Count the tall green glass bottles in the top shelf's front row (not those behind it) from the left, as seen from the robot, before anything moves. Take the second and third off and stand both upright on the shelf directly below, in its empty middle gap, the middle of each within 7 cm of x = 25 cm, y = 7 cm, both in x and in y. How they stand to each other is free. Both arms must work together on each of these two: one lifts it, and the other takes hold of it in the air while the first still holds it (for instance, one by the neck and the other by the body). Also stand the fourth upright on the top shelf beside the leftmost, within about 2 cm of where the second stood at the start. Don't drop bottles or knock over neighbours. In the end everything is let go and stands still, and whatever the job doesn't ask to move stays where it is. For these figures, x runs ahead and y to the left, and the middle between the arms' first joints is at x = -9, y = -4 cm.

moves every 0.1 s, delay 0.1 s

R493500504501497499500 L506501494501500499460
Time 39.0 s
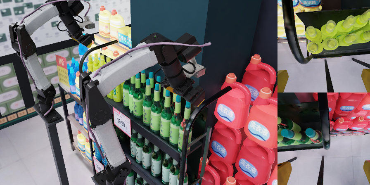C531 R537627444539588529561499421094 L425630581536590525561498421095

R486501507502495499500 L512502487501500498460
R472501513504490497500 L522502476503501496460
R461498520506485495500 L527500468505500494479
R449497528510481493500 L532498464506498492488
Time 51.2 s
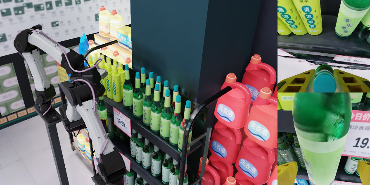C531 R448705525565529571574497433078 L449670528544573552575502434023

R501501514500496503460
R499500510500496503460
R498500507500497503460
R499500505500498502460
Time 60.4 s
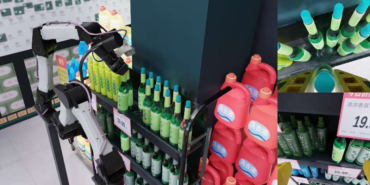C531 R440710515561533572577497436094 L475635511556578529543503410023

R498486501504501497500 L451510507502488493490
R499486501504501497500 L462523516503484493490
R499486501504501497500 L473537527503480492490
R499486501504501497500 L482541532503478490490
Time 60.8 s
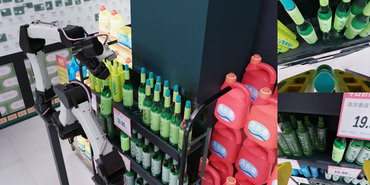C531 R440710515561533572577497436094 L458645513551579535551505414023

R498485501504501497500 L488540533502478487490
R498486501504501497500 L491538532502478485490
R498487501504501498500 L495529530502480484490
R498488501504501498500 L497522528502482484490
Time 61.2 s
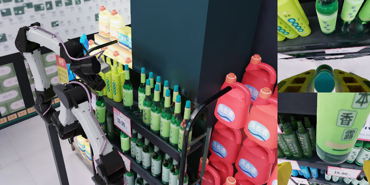C531 R440710515561532572577497436094 L451662522544578544565506424023

R498488501504501498500 L502510522502485485490
R498488501504501498500 L504502519503488485490
R498489501503501499500 L502503513504492491490
R498489501503501499500 L498509509504495497490
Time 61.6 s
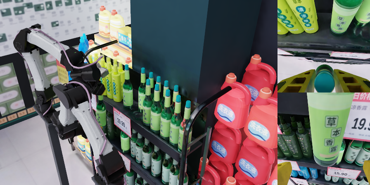C531 R440710515562531572577497436094 L450669526545576548573500431023

R498489501503501499500 L497507508504496499490
R498489502503501499500 L498504508505497499490
R498489502504501499500 L500502507505497498490
R498488502504501499500 L500501507505497498490
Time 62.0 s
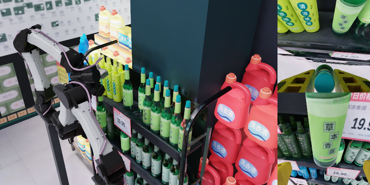C531 R440710515562531572577496436094 L449670526544576548573500432023

R498488502504501499500 L500501507505497498490
R497489502504501499500 L500501507505497498490
R497489502504501499500 L500501507505497499490
R497488502504501499500 L500501507505497499490
R497488502504501499500 L500501507505497499490
R497489502504501499500 L500500507505498498490
R497489502504501499500 L500500507505498498490
R497489502504501499500 L500499507505498498490
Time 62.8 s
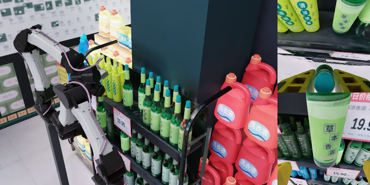C531 R440710515562531572577496436094 L449670526544576548574500432023

R498489502503501499500 L500499507505498498490
R497489502503501500500 L500498507505498498490
R497490503503500500500 L500498507505498498490
R498490503503500500500 L500498507505498498490
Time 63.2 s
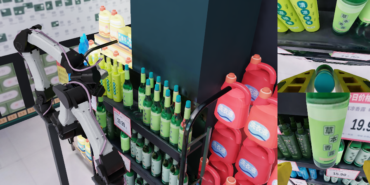C531 R440709515562531572576496436094 L449671526544576548574501432023

R504492510501500501500 L500498507505498498490
R511493516500500502500 L500498507505498498490
R518494524499500502484 L500499506504498498490
R523496530498500503484 L500499504503498499490
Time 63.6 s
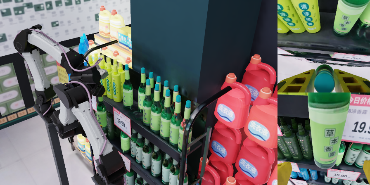C531 R442708518562531572576496435087 L449670527544574550574501433023

R521497528499499503491 L500499502
R513497525499498503500
R503498518500497502460
R498498512500497502460
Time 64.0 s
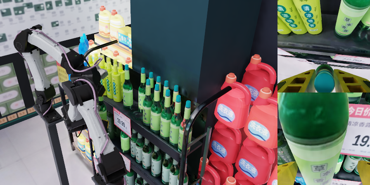C531 R449708524563533570575496434060 L449670527544574551575501434023

R497499508501497501460
R497500506501498501460 L498500502
R497500505501498501460 L498500502
R498500505501498501460 L499500501
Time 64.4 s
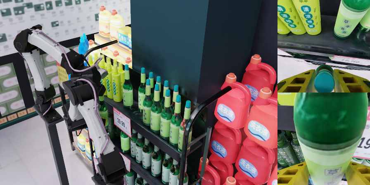C531 R449707525562533571576496435044 L450670527545573551576499435023

R498500505
R498500505
R498500505
R498500505
R498500505
R498500505
R498500504 L499499500502502502528
R498500504 L499498500501502501528
R499500504 L499495500501504500524
R501497504 L500493496498505499500
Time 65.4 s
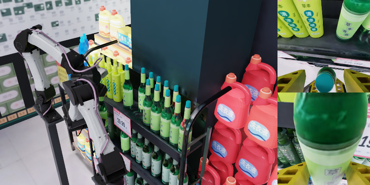C531 R448708525560535571577496437044 L450669529544571555575504434049

R501502505503502498490 L500483493499511496500
R501507507504502496490 L500473492499516494500
R501522510506504491490 L500463491501522491500
R501532514508505487490 L500459489503527491500
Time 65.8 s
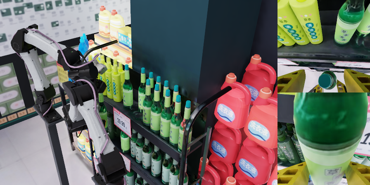C531 R448713525561536571578492438044 L450660530554566552567503426049

R501538518512507483490 L508466479503526493500
R502537518514508481490 L518472471503524495500
R502532521517509481490 L533483456500518498500
R502527521518510481490 L544484447497512498500
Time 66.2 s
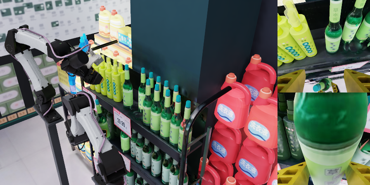C531 R448735529566523571575477438044 L452649526567559545551507414049

R506516526518510485490 L550486441494508497500
R512507528516510489490 L549488442493505497500
R517493532513508495490 L547491447492503498500
R523486538511507499490 L546494450491501499500
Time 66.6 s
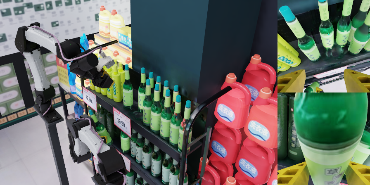C531 R447747538571505571569470434044 L469645510570558542545510411049

R522489534509505502490 L543498458491501500485
R517498528508503503490 L540501465492502502485
R510512516504500502490 L538502475492502503491
R508522509502498502490 L538502481492502503500
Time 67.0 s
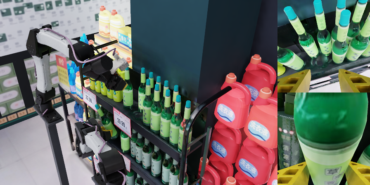C531 R454745548576502565563476426044 L483643499570558542545509411035

R506525505501497502490 L530506486492503504500
R505522507503497504490 L522512488492504506500
R505516508504497509490 L511501490492504502500
R508512510505498513490 L506487491491503497500
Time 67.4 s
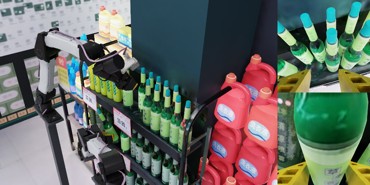C531 R455754547575505566564472429044 L491642499569558543547510412035

R512507509505499518490 L503487491491503496500
R512498513505499522490 L503490491491503497500
R512500512503499524490 L502494492492503497500
R512502511503499525490 L502494492492503497500
